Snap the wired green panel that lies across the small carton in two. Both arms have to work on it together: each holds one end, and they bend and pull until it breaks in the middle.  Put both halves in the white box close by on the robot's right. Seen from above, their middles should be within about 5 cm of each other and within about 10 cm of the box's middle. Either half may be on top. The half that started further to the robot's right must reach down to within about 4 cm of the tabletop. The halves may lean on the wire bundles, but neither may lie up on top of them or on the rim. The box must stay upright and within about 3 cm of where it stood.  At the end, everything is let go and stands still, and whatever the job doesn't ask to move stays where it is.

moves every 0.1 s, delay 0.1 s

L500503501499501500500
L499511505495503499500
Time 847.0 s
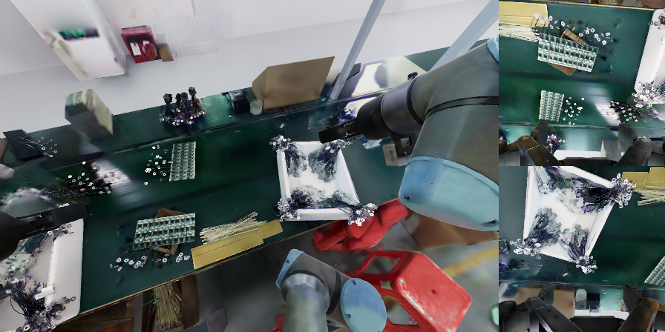C559 R557589327486586548406504467087 L409593273484587546406501466088

L498524510490505497500
L496537515485508495500
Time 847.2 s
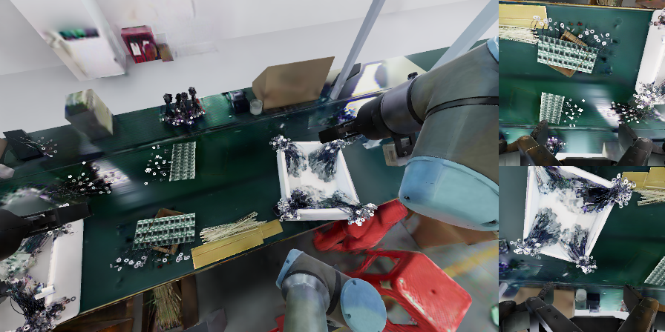C559 R557589327486586548406504467087 L409596275487590542405501468088

L494549518482510492500
L490558519480512488500
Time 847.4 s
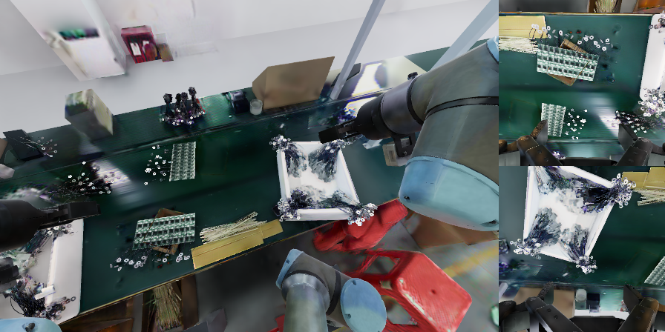C559 R557589327486586548406504467087 L408605278493594532403502474088

L487566518480513483500
L483572516482513479500
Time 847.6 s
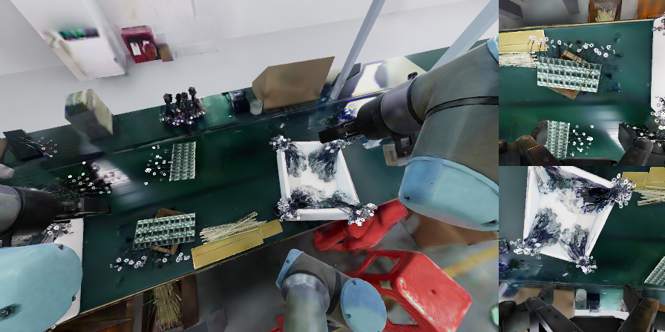C559 R557589327486586548406504467087 L406616281504598520402508481088

L481576513484512475500
L478578509488509473500
